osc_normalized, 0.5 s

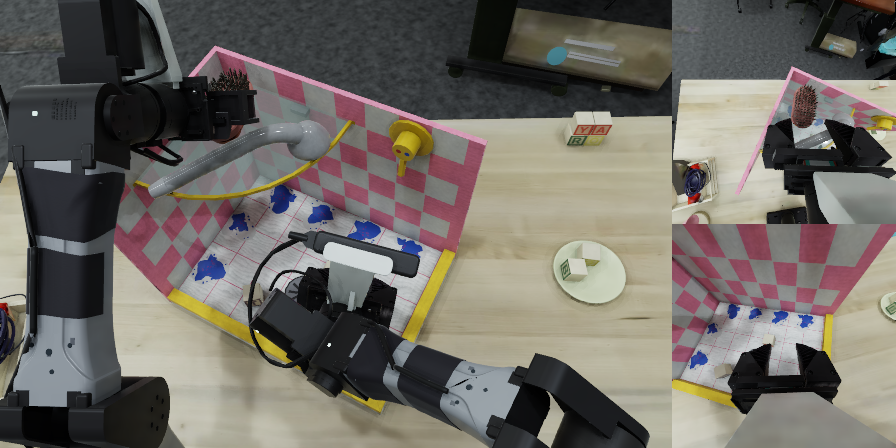R 336 49 96, 81 -13 -57, -21 -98 -7, 52. L 452 226 350, 69 -13 -72, -7 -99 11, 73. Camera 8 7 843, 49 9 -87, 5 -100 -7

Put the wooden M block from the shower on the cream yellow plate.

[0.065, 0.194, -0.053, -0.023, -0.033, -0.096, -0.13, 0.000, 0.000, 0.000, 0.000, 0.000, 0.000, -0.55]
